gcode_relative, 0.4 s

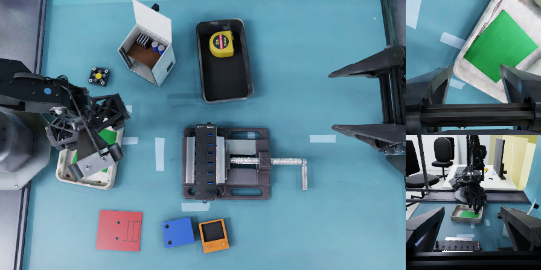R 2 -181 322, 0 100 3, 100 0 3, 70. L 15 239 77, -6 -3 -100, -43 90 0, 59. Camera -152 4 806, 22 3 -98, 0 -100 -3

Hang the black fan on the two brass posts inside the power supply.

T2 G91 G1 X22.7 Y9.1 Z-1.8 A2.8 B4.2 C33.0 S59.6
